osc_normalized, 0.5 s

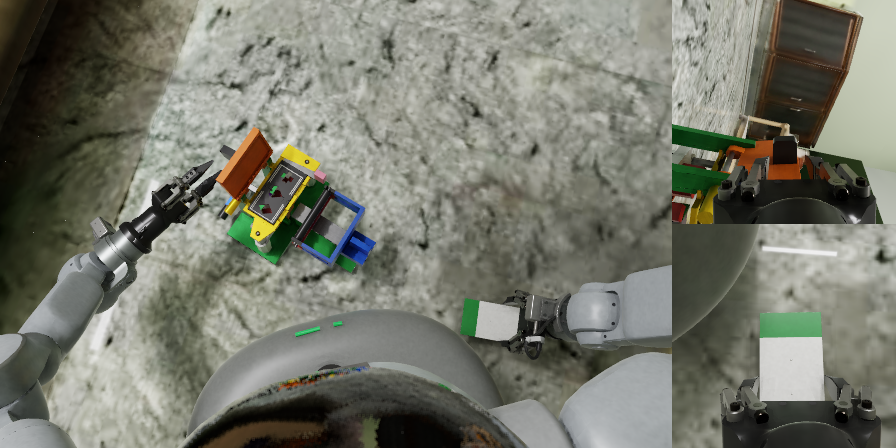R 143 -350 51, 9 23 -97, 93 -37 0, 73. L 511 144 221, 51 -86 6, 17 18 97, 40. Camera 115 -5 1261, 24 -5 -97, -20 -98 0

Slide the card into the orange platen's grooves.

[0.008, 0.008, 0.009, 0.004, -0.003, 0.002, -0.31, 0.000, 0.003, 0.025, 0.001, -0.008, 0.000, 0.18]
